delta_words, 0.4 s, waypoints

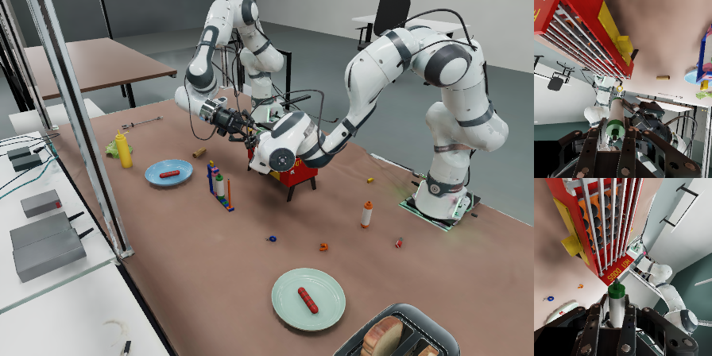R -40 563 1159, 88 30 -37, 46 -75 48, 28. L -27 539 1108, -19 25 95, -93 26 -25, 28. Camera 806, 0 55 84, 100 0 0

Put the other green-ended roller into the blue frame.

R right 0 tipaway 0 open 13 L up 1 tipaway 0 close 28
